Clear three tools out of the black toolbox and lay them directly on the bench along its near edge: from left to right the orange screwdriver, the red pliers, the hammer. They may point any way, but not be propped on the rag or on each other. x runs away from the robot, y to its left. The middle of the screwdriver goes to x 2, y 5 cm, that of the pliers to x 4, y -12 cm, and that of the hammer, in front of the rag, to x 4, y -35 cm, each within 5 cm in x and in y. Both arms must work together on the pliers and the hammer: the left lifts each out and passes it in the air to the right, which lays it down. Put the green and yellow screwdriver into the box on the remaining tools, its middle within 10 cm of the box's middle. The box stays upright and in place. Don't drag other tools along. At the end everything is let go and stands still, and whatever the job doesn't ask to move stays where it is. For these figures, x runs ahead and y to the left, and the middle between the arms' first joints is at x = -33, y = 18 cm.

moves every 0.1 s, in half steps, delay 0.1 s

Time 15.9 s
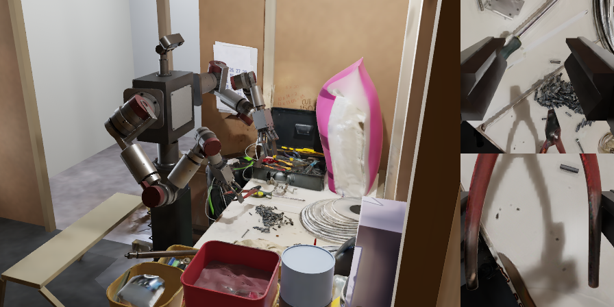C520 R505698655534588534567503426072e442669608 L548671714524592470559461429039e534630788

R495502493
hold
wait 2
R493512487502500501490e483502489
R478542451502496504490e438506458
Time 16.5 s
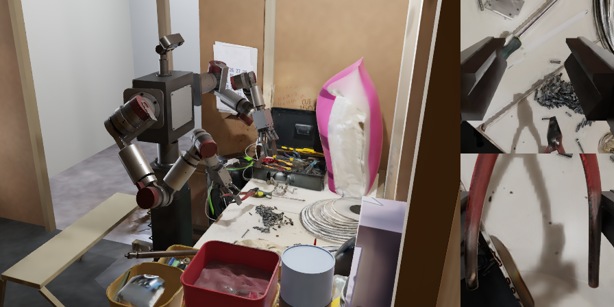C520 R505698654535587534567502426072e434669603 L548671714524592470559461429039e534630788

R456572408503496505490e388502428
R441578378502498504490e361488414
R438566376e370474422
R454542410498502503490e413474448
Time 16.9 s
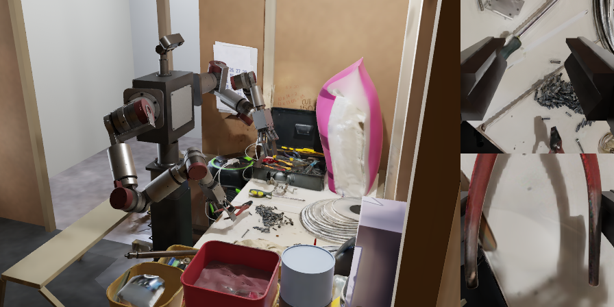C520 R496712634532587537570504429072e418668593 L548671714524592470559461429039e534630788

R477518458e462486477
R495504491
hold
hold
